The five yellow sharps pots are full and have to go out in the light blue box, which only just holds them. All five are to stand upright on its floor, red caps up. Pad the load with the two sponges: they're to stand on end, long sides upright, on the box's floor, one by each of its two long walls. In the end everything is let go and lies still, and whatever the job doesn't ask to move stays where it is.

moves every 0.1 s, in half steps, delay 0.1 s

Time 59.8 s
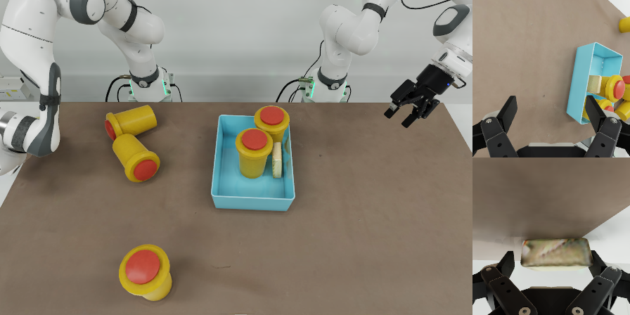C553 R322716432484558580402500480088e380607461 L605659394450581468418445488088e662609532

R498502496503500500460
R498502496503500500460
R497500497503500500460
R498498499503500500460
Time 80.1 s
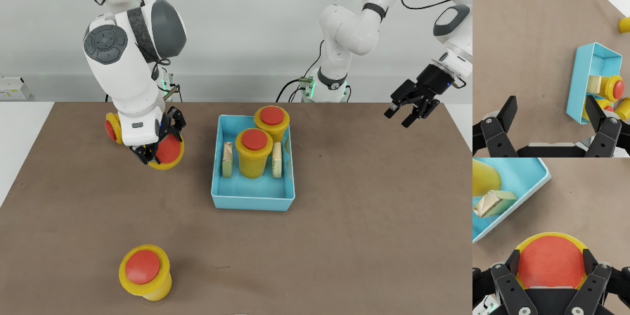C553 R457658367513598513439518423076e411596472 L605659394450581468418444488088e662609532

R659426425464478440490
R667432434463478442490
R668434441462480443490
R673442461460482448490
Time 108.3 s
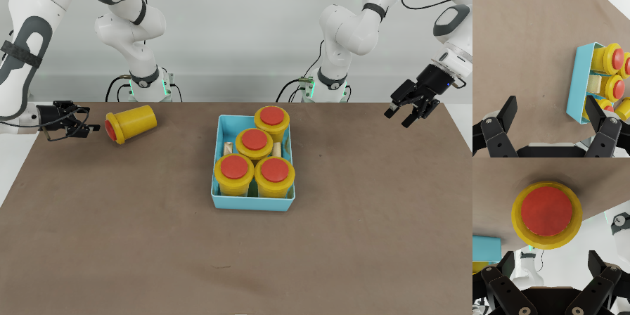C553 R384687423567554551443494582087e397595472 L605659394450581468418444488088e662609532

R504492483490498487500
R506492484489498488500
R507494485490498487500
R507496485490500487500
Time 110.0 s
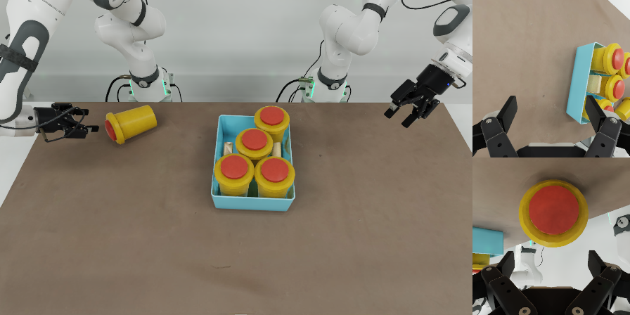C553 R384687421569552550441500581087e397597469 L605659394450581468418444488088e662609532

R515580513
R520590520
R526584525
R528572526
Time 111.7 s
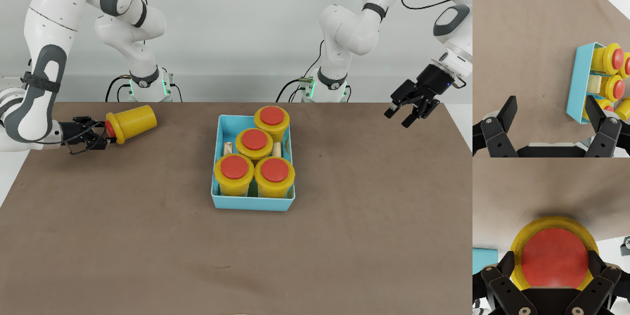C553 R391706426569552550441500581087e399599466 L605659394450581468418444488088e662609532

R500496503
R497498500
hold
hold
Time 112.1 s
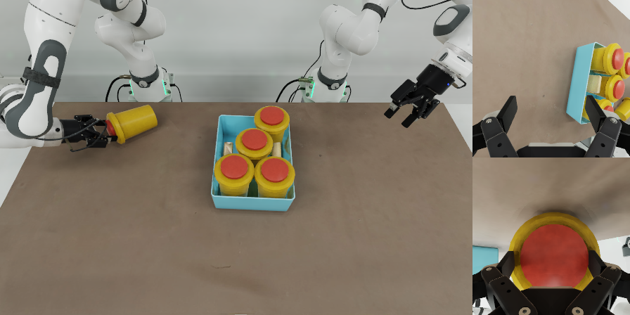C553 R392705427570552549442501581087e399598468 L605659394450581468418444488088e662609532

hold
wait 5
R497502497502500501460
R497502497502500501460
R497502497502500501460
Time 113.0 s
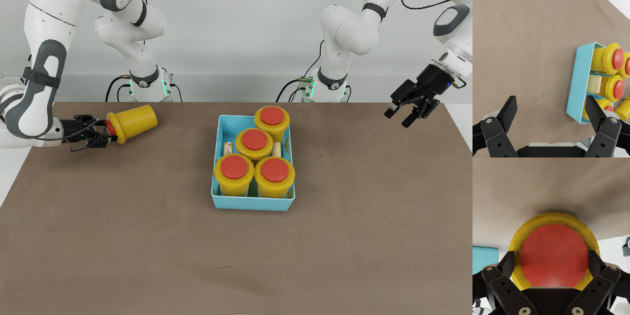C553 R392705427570552549442501581081e399598468 L605659394450581468418444488088e662609532

R497502497502500501460
R497502497502500501460
R497502497502500501460
hold
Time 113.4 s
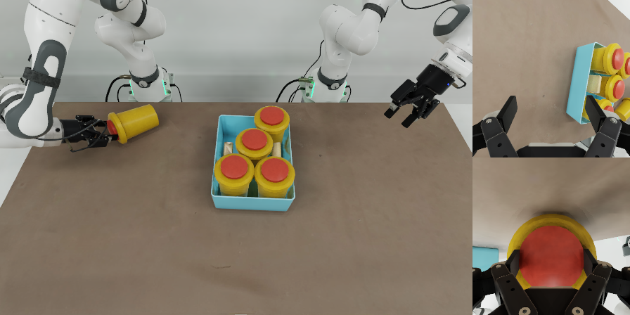C553 R392705427570552549442501582075e399598468 L605659394450581468418444488088e662609532

hold
hold
hold
R497490500
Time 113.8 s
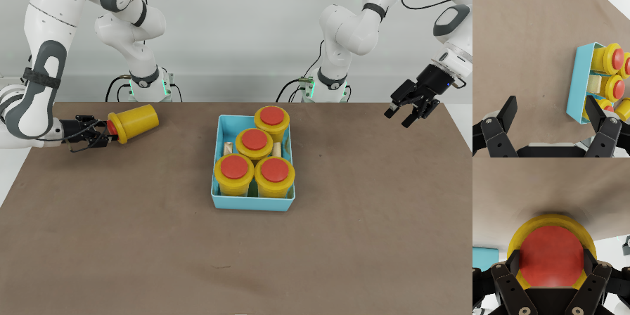C553 R392705427570552549442500582075e399598468 L605659394450581468418444488088e662609532

R497478500
R503444500493498499490
R511412502486494498490
R541374504470488495490
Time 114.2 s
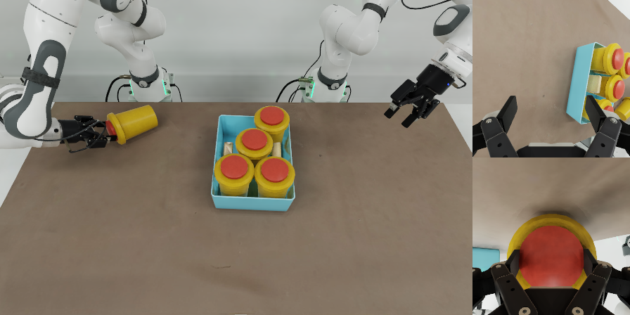C553 R391704425569553549442500582075e399597469 L605659394450581468418444488088e662609532

R569346512457482492490
R598338518444478492490
R617346526437476491490
R630364535430472490490
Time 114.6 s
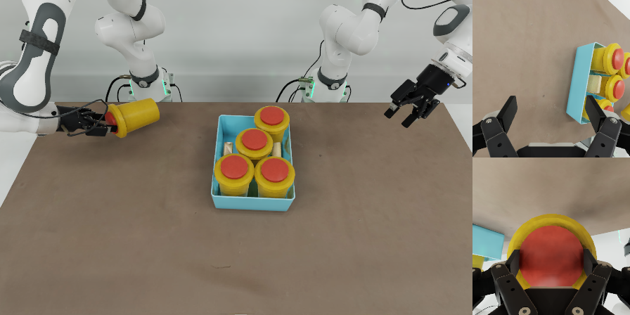C553 R399687420565562544435516574075e397589484 L605659394450581468418444488088e662609532

R638378542427468490490
R638394542423464492490
R637404540422460496490
R633414538421456501490
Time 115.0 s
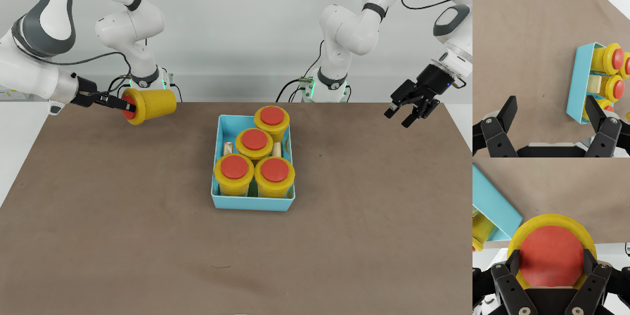C553 R419670420561573530425541553075e388582511 L605659394450581468418444488088e662609532

R630422535420452505490
R627430530420450508490
R624434527420448511490
R622438523420446513490
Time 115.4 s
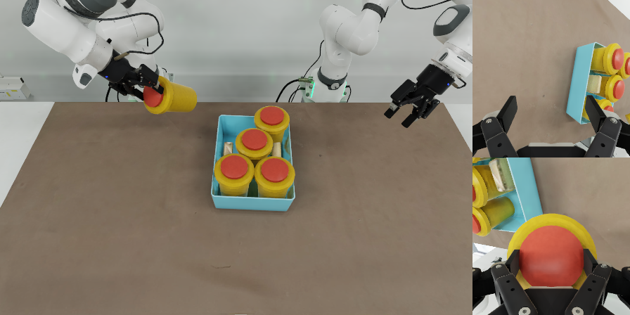C553 R440658420554583513416552517076e382583527 L605659394450581468418444488088e662609532

R621440522422446517490
R623444519425446520490
R628446517426446521490
R631452512431446525490
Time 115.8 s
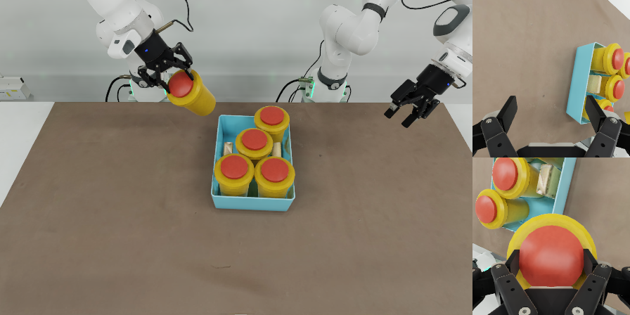C553 R462650420545589495413543477076e381584532 L605659394450581468418444488088e662609532

R637456509433446527490
R633474501440452527490
R634488491448458527490
R607512486459466523490
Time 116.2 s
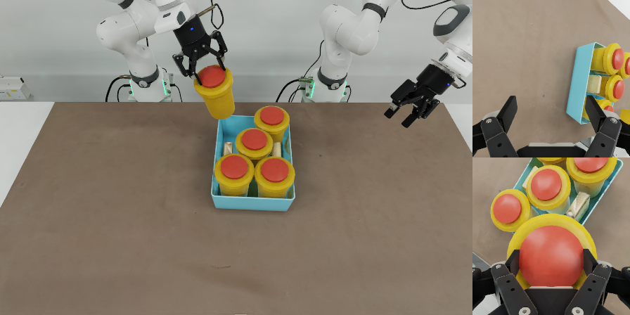C553 R484646423537590478418521446076e386583531 L605659394450581468418444488088e662609532

R581530482467474520490
R546530484476482513490
R522520487479486509490
R502500491485492505490
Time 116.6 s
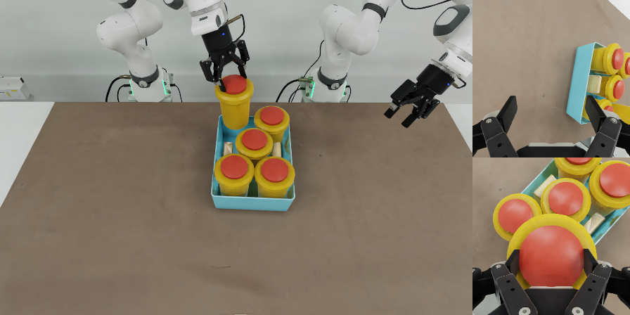C553 R497653421532590471424506435076e393581526 L605659394450581468418444488088e662609532

R494486498486494504490
R489480501487494502490
R490478502489494501490
R490478502489494501490
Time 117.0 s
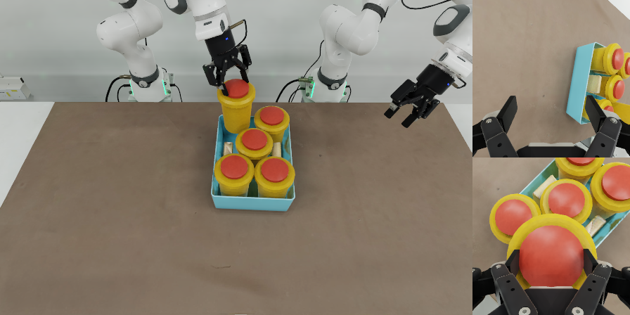C553 R498655420532590470425504434076e395581524 L605659394450581468418444488088e662609532

R490478502489496501490
R489480504490496502490
R489484507493498502490
R489490507
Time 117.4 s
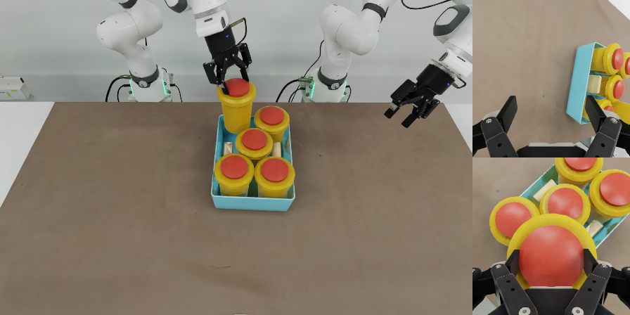C553 R498653420532589467426502432076e394581525 L605659394450581468418444488088e662609532

R488500505
R489506504
R493508502
R497504500
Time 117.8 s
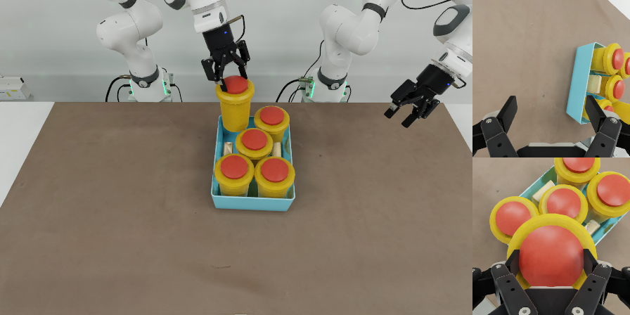C553 R497652421532589466426500432076e393581527 L605659394450581468418444488088e662609532

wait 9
R503508500
R501516498
R500542500
R500566500
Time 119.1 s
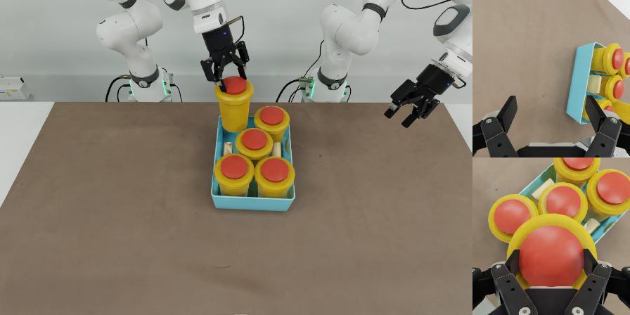C553 R496652421531589466426500432076e393581527 L605659394450581468418444488088e662609532

R500588500
R501598498
R503596497
R504592495
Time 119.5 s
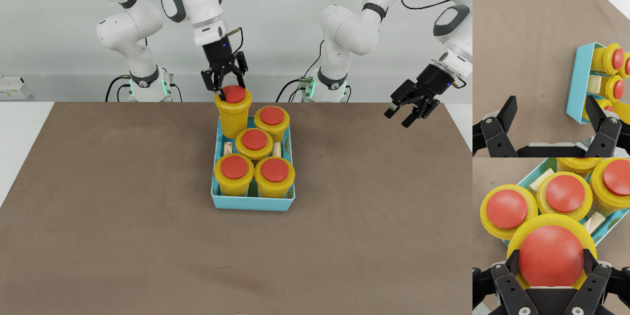C553 R496663422532589466427500432076e394581526 L605659394450581468418444488088e662609532

R502580494
R502574494
R505562494503502503490
R508554494
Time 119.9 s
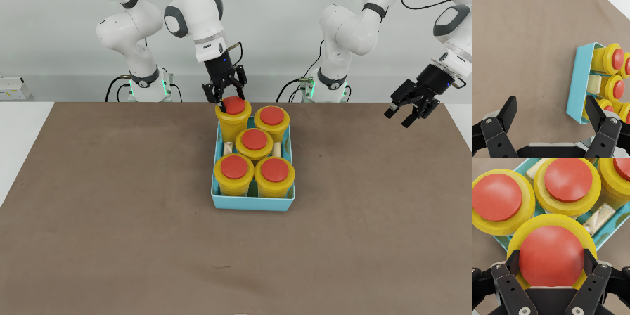C553 R496674422531589467427500432076e397581523 L605659394450581468418444488088e662609532

R513542490505502504490
R518536489505502504490
R518528489506502502490
R517520486
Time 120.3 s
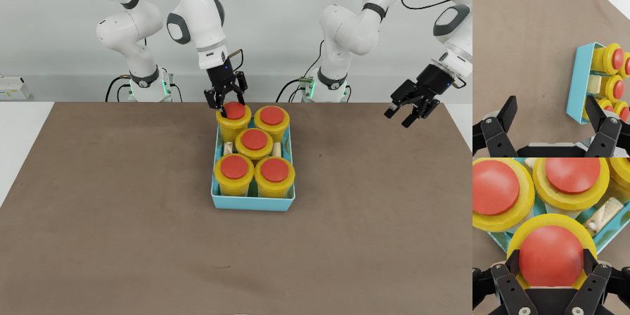C553 R496679422530590468427500431076e400581520 L605659394450581468418444488088e662609532

R516514485
R515510486
R513508488
R512508489
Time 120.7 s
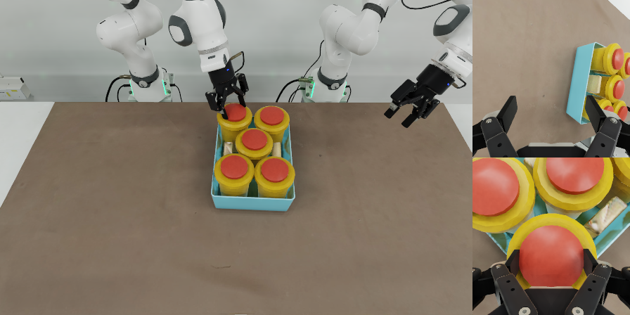C553 R497680422529590469428500431076e401581519 L605659394450581468418444488088e662609532

R510508488
R509508489
R506506492
R505504497
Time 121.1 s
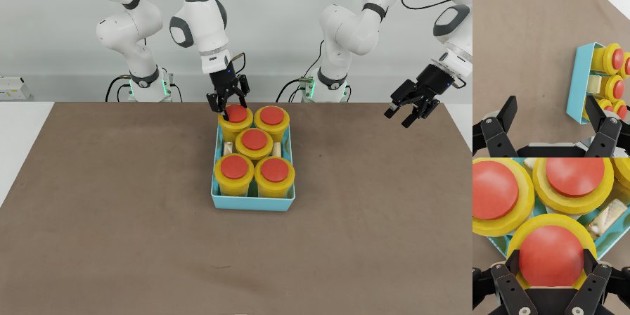C553 R498681420529591469427500431076e402581517 L605659394450581468418444488088e662609532

hold
hold
R497502503
R496502505
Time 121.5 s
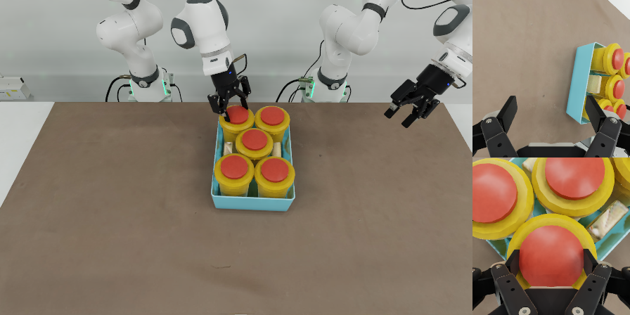C553 R499681420529591469427501432076e403581516 L605659394450581468418444488088e662609532

R496502505
R496502505
R496502505
R496502505
R496502505
R496502505
R497502503500500500514
R497500503500500500512
R497500503500500500512
R497500503500500500508
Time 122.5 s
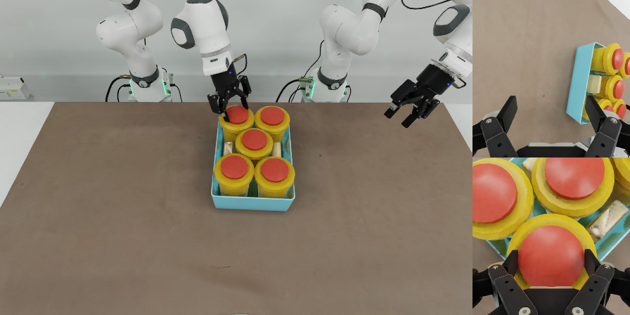C553 R499681420529591470427501432083e403581516 L605659394450581468418444488088e662609532

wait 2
R499496502
R499496502
R499496502
R499496502
R499496502
R496486505
R494474508
